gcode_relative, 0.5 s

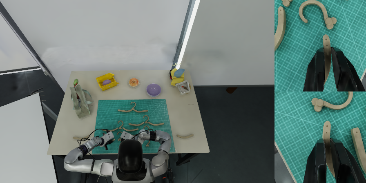R 205 44 43, 23 46 -86, 89 -45 0, 9. L 206 161 42, 25 -52 -81, -89 -45 1, 10. Camera -107 -23 1179, 55 -1 -84, -1 -100 0

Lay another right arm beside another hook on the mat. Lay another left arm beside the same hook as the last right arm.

T1 G91 G1 X1.2 Y0.8 Z-0.4 A0.0 B-0.1 C-0.1 S0.0
T2 G91 G1 X0.2 Y-0.3 Z-0.6 A0.1 B0.0 C0.1 S0.0
